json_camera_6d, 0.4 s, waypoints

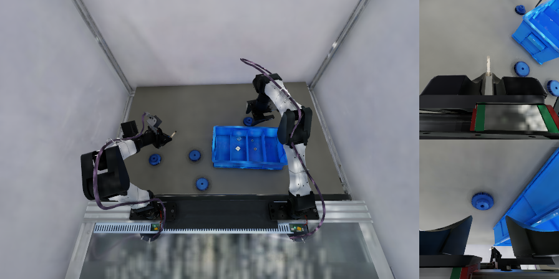R 226 -115 959, 4 51 86, 20 84 -50, 83. L -207 -10 903, 73 -30 61, 66 51 -54, 12. Camera 855, -4 -48 -87
{"right": {"position": [0.226, -0.115, 0.959], "rotation": [0.979, -0.192, 0.070, 0.201, 0.841, -0.502], "gripper": 0.083}, "left": {"position": [-0.207, -0.010, 0.903], "rotation": [0.149, -0.803, -0.578, 0.662, 0.515, -0.545], "gripper": 0.012}}

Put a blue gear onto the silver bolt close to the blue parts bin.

{"right": {"position": [0.227, -0.123, 0.955], "rotation": [0.983, -0.177, 0.054, 0.181, 0.860, -0.478], "gripper": 0.084}, "left": {"position": [-0.134, -0.026, 0.857], "rotation": [0.098, -0.595, -0.798, 0.376, 0.765, -0.524], "gripper": 0.000}}
